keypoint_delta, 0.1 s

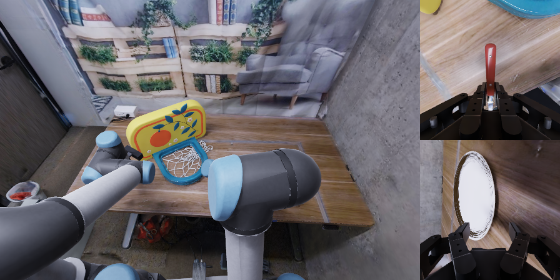R 214 842 510, 75 63 19, -59 77 -22, 62. L -361 800 475, 0 100 0, 85 0 -53, 13. Camera 907, 0 73 68, 100 0 0

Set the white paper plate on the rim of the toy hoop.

R520505487512478490513493505 L500500500489500506510500493
